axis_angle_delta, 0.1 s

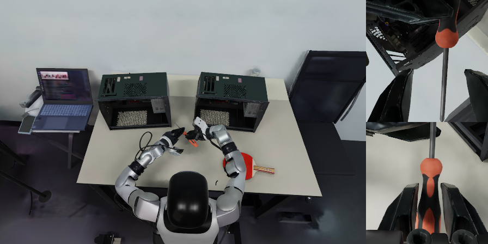R 382 10 140, 15 83 -53, 94 -29 -18, 19. L 392 50 174, 81 -56 -19, 26 62 -74, 45. Camera -165 13 1047, 57 2 -82, 6 -100 1

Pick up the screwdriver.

right position: -0.1 0.3 0.4; rotation: 0.37 -0.66 0.65 1.0; gripper: 0.0
left position: 0.3 0.3 0.5; rotation: -0.27 -0.74 0.61 0.9; gripper: 4.5
